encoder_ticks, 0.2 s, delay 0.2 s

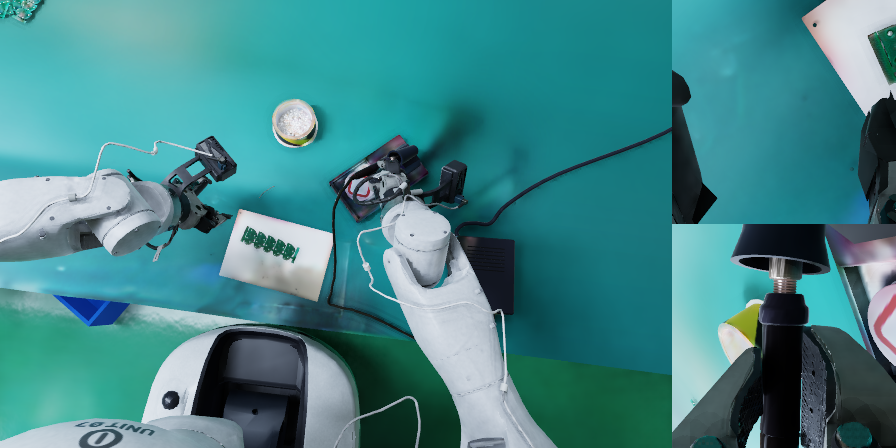R joints -59 -42 51 -95 67 36 -19, 537 -248 105, 70 21 -68, -68 -11 -73, 14. L joints 3 -60 18 -96 1 25 -41, 431 55 97, 28 -25 -92, -67 -74 0, 59. Camera 275 -190 945, 17 2 -99, 12 -99 0
1377,1572,2631,968,2809,2455,1829,14,2080,1368,2257,952,2061,2328,1582,59

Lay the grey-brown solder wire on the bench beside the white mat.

1378,1570,2629,971,2807,2454,1830,36,2080,1368,2257,952,2061,2328,1582,61
